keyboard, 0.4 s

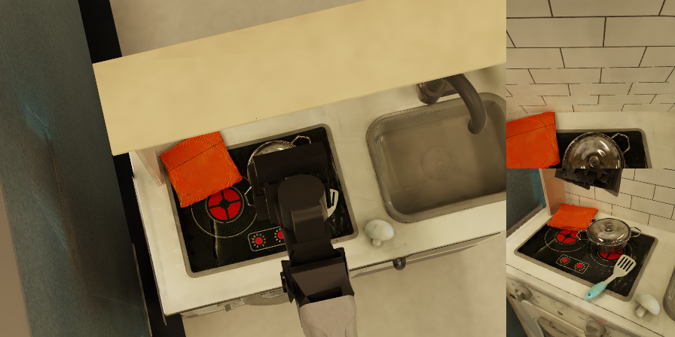R 47 1290 226, -18 60 78, 97 0 22, 54. Camera 1438, 0 98 18, 100 0 0

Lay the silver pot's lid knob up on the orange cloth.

> a2 f25 w21 x7
